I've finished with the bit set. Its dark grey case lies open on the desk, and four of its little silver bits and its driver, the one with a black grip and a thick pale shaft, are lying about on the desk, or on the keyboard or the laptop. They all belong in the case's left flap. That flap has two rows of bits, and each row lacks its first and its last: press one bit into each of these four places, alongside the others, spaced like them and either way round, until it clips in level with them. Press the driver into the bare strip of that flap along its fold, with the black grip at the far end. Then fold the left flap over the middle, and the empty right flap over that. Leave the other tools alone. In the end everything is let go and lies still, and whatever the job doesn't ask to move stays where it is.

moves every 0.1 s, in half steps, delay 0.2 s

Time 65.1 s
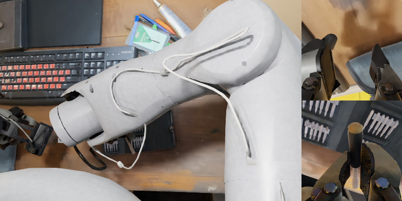C574 R439703268497600498591504542009e509601280 L378693269500600499466499406031e329571250

R486508502500522498492 L487506508502476500500
R486508502500520498492 L487506508502480502500
R488506503502514498492e475490497 L491504505500486502500
R492508501500514498492e479494497 L495502507502494500500
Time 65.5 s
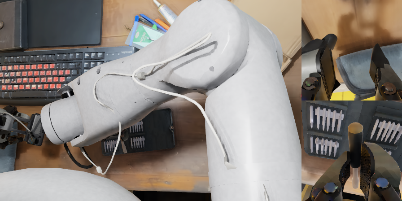C574 R436705269498600500596502528009e503599280 L375695269500600499481499402031e327573247

R490508501502518498492 L497500508
R490508501502522498492 L499500506
R489506495498518500492 L499500506
R492502499498508500492 L499498504
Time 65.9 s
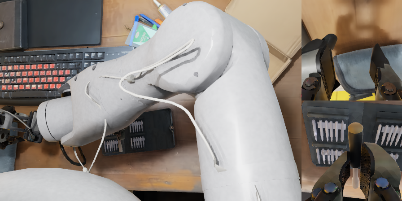C574 R434706270500600501599500515009e499599280 L375695270500600499484499401031e327573246

R498502498e490488499 L499498504
Re490486501
hold
hold
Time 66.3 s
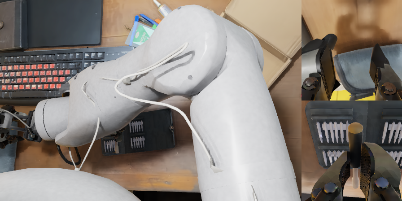C574 R434707270500600500599500512009e498599279 L375695270500600500484500401031e327573246

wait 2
R500506498
R502510500
R504514500e482482498
R504516500500502500492e475476497
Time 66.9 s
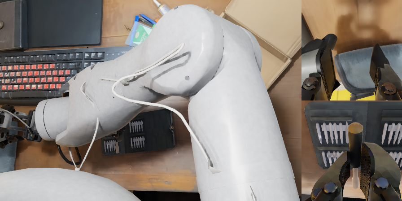C574 R434708270500600500599500511009e497598279 L374695270500600500484500401031e327573246

R505514507
R503514506
R500508502
R500506500e484486498
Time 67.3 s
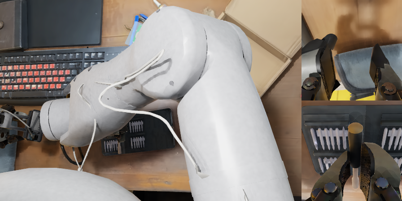C574 R434711270500600500599500510009e493596279 L375695270500600500484500401031e327573246

R500508502e481484496
R502506502
R502506502
R502506502
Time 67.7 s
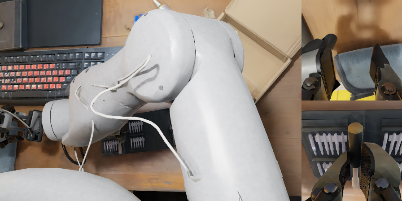C574 R434712269500600500599500511009e492595278 L375695270500600500484500401031e327573246

R502506502
R502506502
R502508502
R502508502
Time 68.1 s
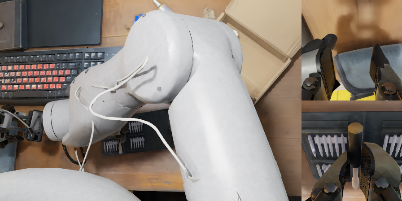C574 R434712269500600500599500511009e492596278 L375695270500600500484500401031e327573246

R500506500
R500504500
hold
R500500500
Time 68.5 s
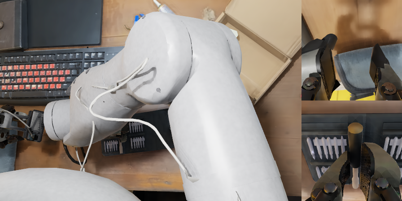C574 R434713270500600500599500510010e491596278 L375695270500600500484500401031e327573246

hold
hold
hold
R500500500500500500514
R500500500500500500508
R500500500500500500505
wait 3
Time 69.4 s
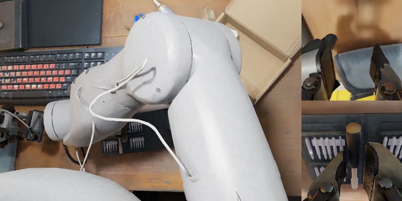C574 R434713269500600500599500510017e491596278 L375695270500600500484500401031e327573246

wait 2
R500498500
R500494500
R500482500
R500470502
R526462501499500506511
R550458498497500510511e561446517
R564458498495502511507e568442516
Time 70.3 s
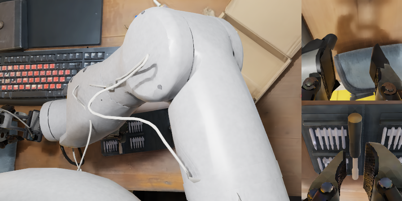C574 R435708268498600499599502511021e495591279 L375695270500600500484500401031e327573246

R570474499496500513500 L530504498494486501500
R576490497496500515500 L558508497488472501500
R556498497497502508500 L544508500490482501500
R546506496495502509500 L542508501490482501500
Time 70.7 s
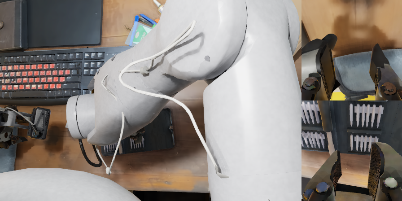C574 R447703267487599496598513512028e508584281 L380695269500600495496495400031e330574251

R546510494494500515500 L553510501488470501500
R554518495492502515500 L563510502486468500500
R544520499492502517500 L557512501486466500500
R532520498494502517500 L553512501486466498500e521532524
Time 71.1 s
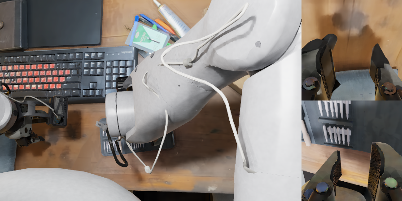C574 R456704266477597492596524512028e519583281 L390697268501599486515486402031e337577262

R526522497494502515500 L550512500485466496500e514534516
R516514496495502509500 L547512502487466496500
R510506501e520512496 L543512503487466496500
Re512508497 L539512503487466494500
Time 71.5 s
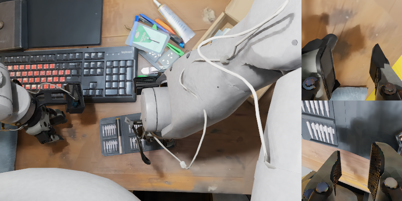C574 R460708265467594488593534510028e527585280 L400699268508597476538475411031e341582267

L534512502487466494500
L532512502487464494500
L531512502489464491500
L527512503489464491500e486532482
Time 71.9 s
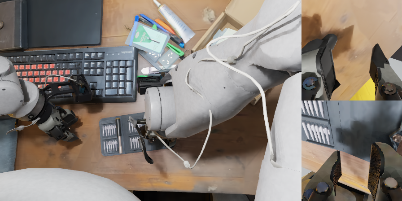C574 R460708265467594488593534510028e529586280 L408701267519593470558464427031e342587268

L523514503489464491500e483532480
L523514503489464489500
L520512501491464489500
L516512502493464489500
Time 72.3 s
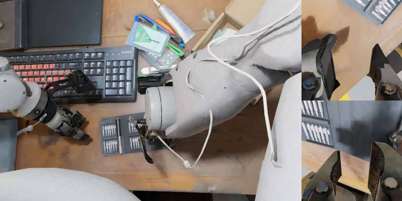C574 R460708265467594488593534510028e529586280 L413703267534589469571454447031e340592264

L514512502490464487500
L512512502492464487500
L510512503494464487500
L510512499492466487500
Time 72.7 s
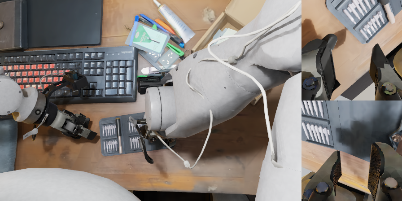C574 R460708265467594488593534510028e529586280 L417706267550583475577445469031e336596260

L508512501494466487500
L502508502497478492500e487516475
L502508500497478492500e487516473
L507508505497470488500
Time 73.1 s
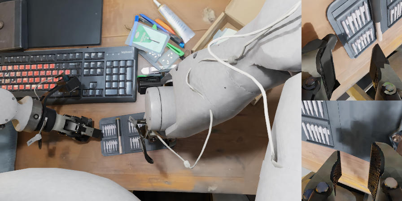C574 R460708265467594488593534510028e529586280 L419707267561577484577437488031e333599255

L504510500496464486500
L502512500498464486500
L501508496497480492500
L500504496
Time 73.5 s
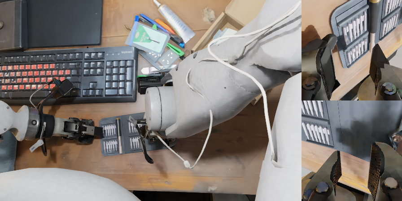C574 R460708265467594488593534510028e529586280 L421709267571570499570429507031e331601250

hold
hold
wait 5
R500506502
R498512502
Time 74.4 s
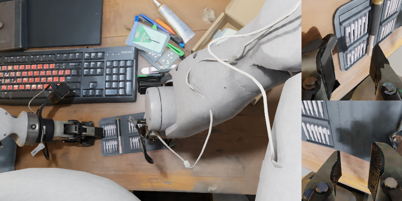C574 R460708265467594488593534510028e529586280 L421709267571570500570429509031e331602249

R498514502
R500514500
R500512500
R500510502
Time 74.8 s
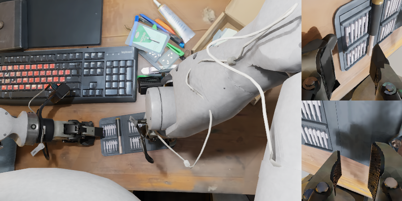C574 R460710265467594488593534510028e529588280 L421709267571570500570429509031e331602249

R500508502
R500508500
R500506500
R500506500
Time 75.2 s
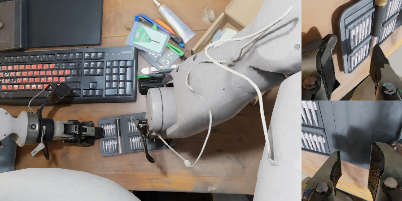C574 R460711265467594488593534509028e528589280 L421709267571570500570429509031e331602249

R502506502
R502506502
R502506500
R502506500
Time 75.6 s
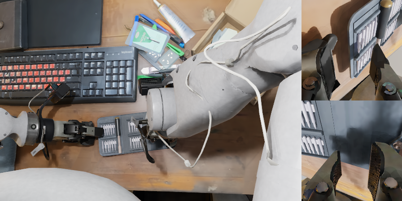C574 R460712265467594488593535509028e528589280 L421709267571570500570429509031e331602249

R500500500
hold
R500498500
hold
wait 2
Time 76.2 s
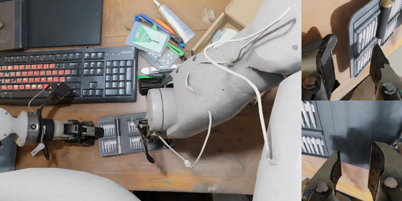C574 R460712265467594488593534510028e528589280 L421709267571570500570429509031e331602249

hold
L511504495
L521508491
L525504493
L526500499
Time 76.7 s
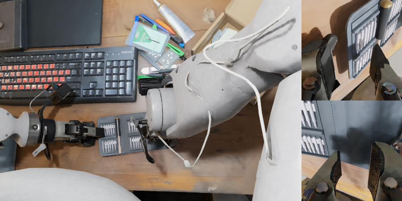C574 R460712265467594488593534510028e528589280 L422710267571570500570429509031e331603249

R502488500 L518492500500500500500
R504476500 L512488499500500502500
R508474503501500506500 L510480501500500512500
R513476506499500510500 L512474502499500520500
